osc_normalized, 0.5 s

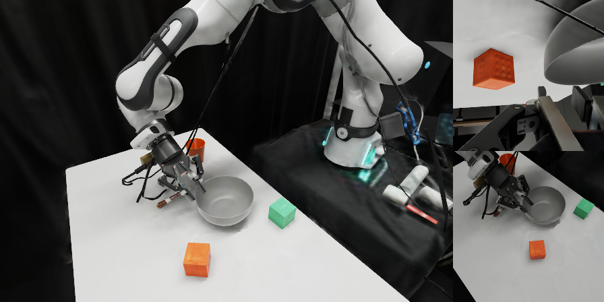R 544 -73 111, -22 76 -61, -97 -21 9, 31. Camera 705 357 554, -43 -71 -56, -85 53 -2

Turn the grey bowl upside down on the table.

[0.002, 0.004, -0.002, 0.000, 0.000, 0.000, 0.28]
